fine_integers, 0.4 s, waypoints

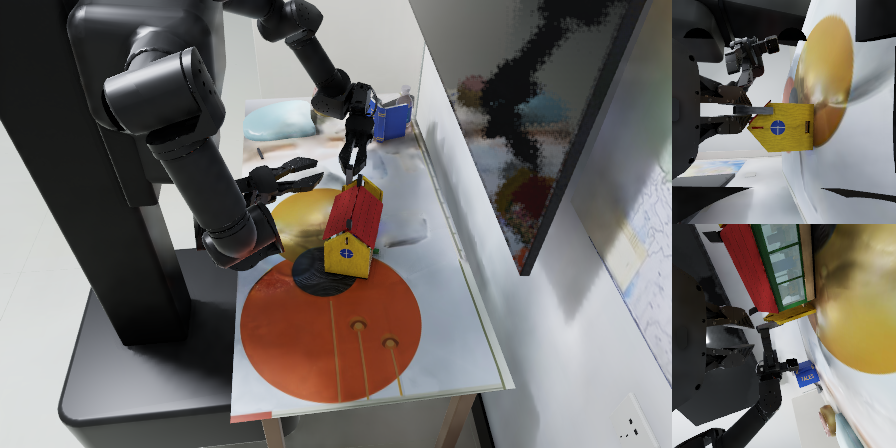R 238 135 184, 92 39 -7, -35 87 34, 33. L 331 161 160, -29 -93 -21, 96 -29 -1, 16. Camera 194 -895 1032, 7 70 -71, 100 -9 0
23785,13537,18429,-486,16669,5731,3283,33139,16109,15990,15986,11990,-12997,1616

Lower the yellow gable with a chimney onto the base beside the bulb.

23777,13520,18410,-483,16684,5725,3304,33060,15819,16018,15972,11989,-13019,0
